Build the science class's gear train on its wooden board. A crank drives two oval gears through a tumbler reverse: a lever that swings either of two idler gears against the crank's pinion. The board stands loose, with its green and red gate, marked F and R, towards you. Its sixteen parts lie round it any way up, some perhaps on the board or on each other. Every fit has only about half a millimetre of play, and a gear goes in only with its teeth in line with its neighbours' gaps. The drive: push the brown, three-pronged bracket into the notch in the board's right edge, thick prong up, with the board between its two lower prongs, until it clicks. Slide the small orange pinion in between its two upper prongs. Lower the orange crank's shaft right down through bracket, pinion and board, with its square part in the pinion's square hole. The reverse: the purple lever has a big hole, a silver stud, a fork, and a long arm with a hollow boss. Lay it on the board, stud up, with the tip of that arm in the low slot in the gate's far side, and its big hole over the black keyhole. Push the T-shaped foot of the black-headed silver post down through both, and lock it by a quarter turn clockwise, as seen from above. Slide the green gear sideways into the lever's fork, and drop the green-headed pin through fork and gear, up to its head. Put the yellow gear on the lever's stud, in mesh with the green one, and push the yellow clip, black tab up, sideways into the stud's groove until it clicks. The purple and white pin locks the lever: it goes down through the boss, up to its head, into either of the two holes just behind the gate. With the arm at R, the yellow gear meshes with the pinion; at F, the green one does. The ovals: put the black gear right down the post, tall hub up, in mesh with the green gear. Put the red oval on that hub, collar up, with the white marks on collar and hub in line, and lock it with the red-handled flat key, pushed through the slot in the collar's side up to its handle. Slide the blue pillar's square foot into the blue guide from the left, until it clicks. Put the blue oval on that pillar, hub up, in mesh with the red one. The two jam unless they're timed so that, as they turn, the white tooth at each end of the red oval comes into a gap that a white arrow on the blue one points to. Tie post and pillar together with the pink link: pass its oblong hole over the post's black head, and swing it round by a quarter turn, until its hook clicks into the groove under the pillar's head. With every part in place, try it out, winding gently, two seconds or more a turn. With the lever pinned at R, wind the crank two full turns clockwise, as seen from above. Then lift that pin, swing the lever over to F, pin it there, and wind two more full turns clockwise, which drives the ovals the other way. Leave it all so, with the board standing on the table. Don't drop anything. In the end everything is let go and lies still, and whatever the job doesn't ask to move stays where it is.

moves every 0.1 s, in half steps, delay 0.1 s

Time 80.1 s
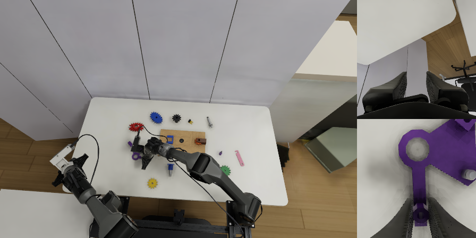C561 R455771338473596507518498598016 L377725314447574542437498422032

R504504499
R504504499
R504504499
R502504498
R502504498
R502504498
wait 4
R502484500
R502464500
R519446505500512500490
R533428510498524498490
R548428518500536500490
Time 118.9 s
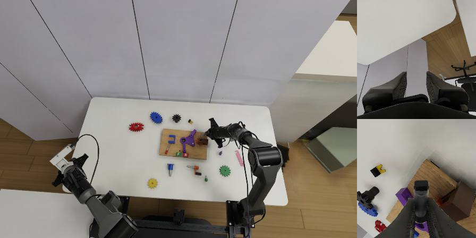C561 R539757371457583535536552422011 L377725314447574542437498422032

R469460503541482475490
R465462500539486472490
R462466499539488472490
R456464498539492472490
R456464498542492471490
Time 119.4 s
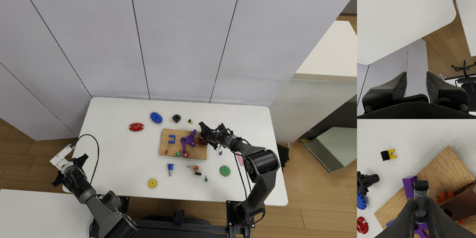C561 R530755369468581549557558442011 L377725314447574542437498422032

R459462501542492471490
R465462504540488468490
R471468503536486466490
R473478501533486463490
R476482498529486462490
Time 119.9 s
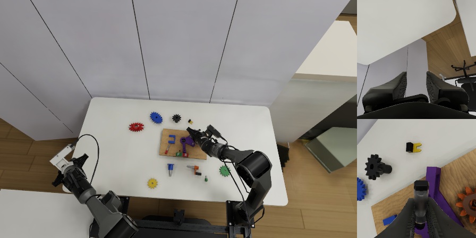C561 R521752368479572566576555465011 L377725314447574542437498422032

R476484498527486462490
R476482500527488462490
R473478503527488462490
R473478505527490462490
R473478503527492462490
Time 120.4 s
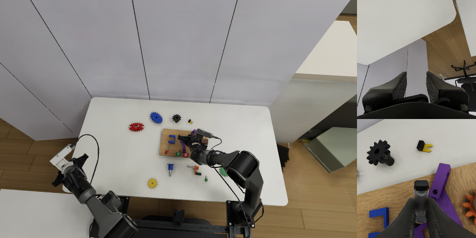C561 R515754366490565575593534483011 L377725314447574542437498422032

R473480503525494462490
R473482501525494460490
R479488503520496467490
R487494504517500474490
R491496507513502484490
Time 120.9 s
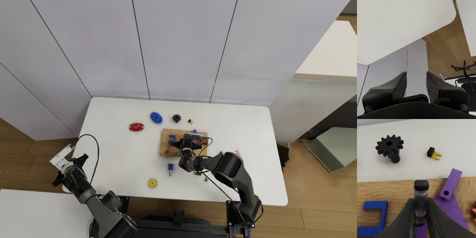C561 R509756364501556583600508494011 L377725314447574542437498422032

R495494507510502488490
R497492508509502493490
R497492508506502499490
R498494510506504503490
R496490510505502505490
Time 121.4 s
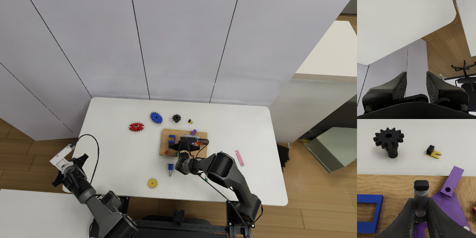C561 R508760364505553585600498495011 L377725314447574542437498422032

R497486508505502505490
R497486508503502505490
R497488506503502505490
R497488506503502505490
R497486506503502505490
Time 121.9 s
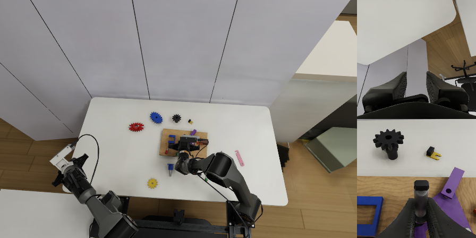C561 R508760365506552586600498494011 L377725314447574542437498422032

R497488506
R499488506
R499490504
R499492504
R499492504
R502492502
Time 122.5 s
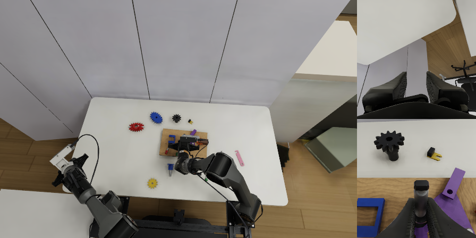C561 R508759365505551586600500494011 L377725314447574542437498422032

R502494502
R502494502
R502496500
R502496500
hold
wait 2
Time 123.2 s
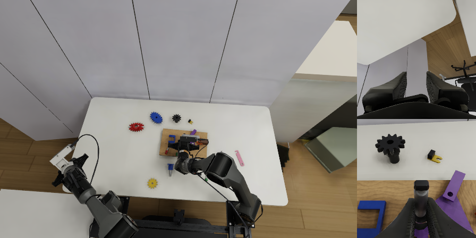C561 R507758365505551586600500494011 L377725314447574542437498422032

hold
R500504498
R498508498499502496490
R498510498
R498512498
R497516495
R497518495
R497518495
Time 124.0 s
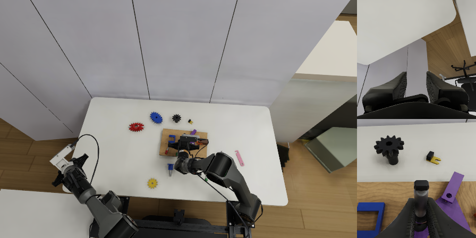C561 R508758366506550586600500493011 L377725314447574542437498422032

R496518497
R494518497
R494518497
R496516497
R497516495
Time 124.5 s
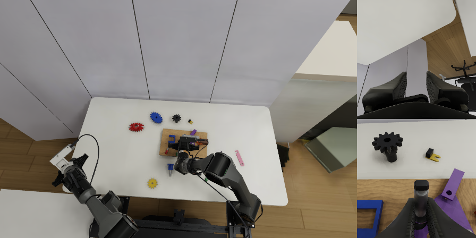C561 R508760365507550586600499492011 L377725314447574542437498422032

R495516495
R495516495
R495516495
R495516495
R495516495
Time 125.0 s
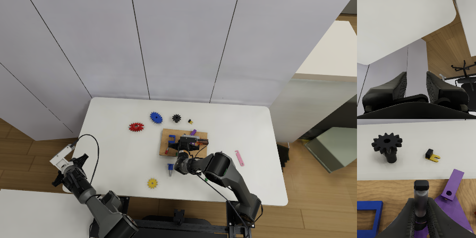C561 R508760366507550586600500492011 L377725314447574542437498422032

R495514495
R495514495
R497514495
R497514495
R497512493
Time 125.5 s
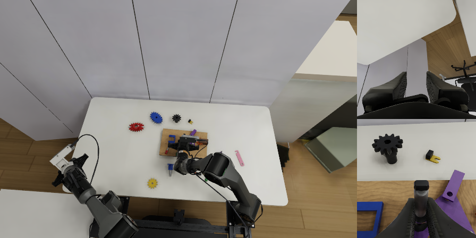C561 R508760366508549587600499492011 L377725314447574542437498422032

R497504495
R498498498498500502490
R498494500
R500488500500500502490
R502484500500502500490
R502482498498502500490
R502482498
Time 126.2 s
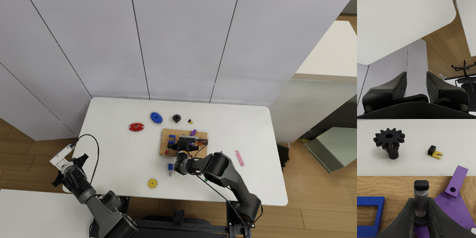C561 R507761365507551586600498493011 L377725314447574542437498422032

R502482498
R502482500
R502482500
R502482500
R502484500
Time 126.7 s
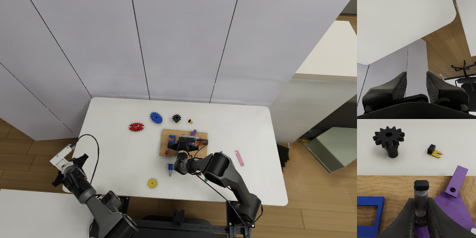C561 R507761365507552585600498493011 L377725314447574542437498422032

R500486502
R502490502
R502492502
R502494502
R502496502
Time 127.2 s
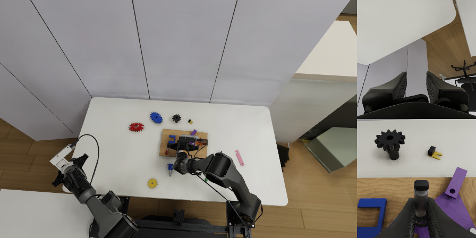C561 R507759365507552585600499493011 L377725314447574542437498422032

hold
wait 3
R504502501
R504506499
R502508498
R502510498
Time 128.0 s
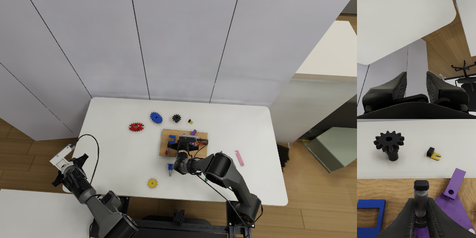C561 R507759365507552585600499492011 L377725314447574542437498422032

R500510500
R500512500
R500514498
R502516498
R502516498
